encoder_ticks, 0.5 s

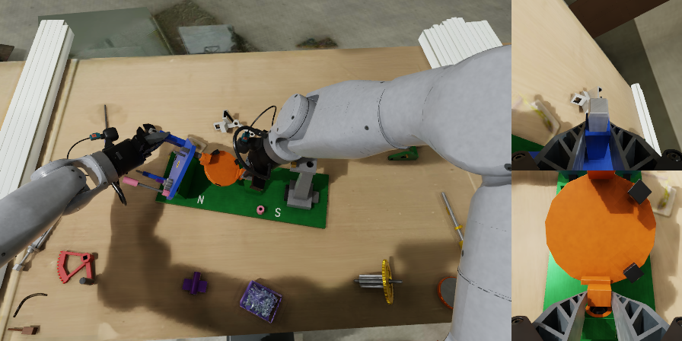R joints -147 84 113 -94 110 4 23, 435 24 98, 10 47 -88, 97 -23 -1, 18. L joints 21 -24 13 -82 -136 16 -25, 536 212 111, 65 -69 -32, -9 -48 87, 16. Camera 101 15 757, 46 -2 -89, -5 -100 0
379,3005,3334,981,3305,2089,2312,18,2282,1780,2191,1117,500,2226,1760,16

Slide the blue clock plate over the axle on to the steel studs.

379,3005,3334,981,3304,2089,2312,0,2287,1776,2193,1109,499,2215,1765,0
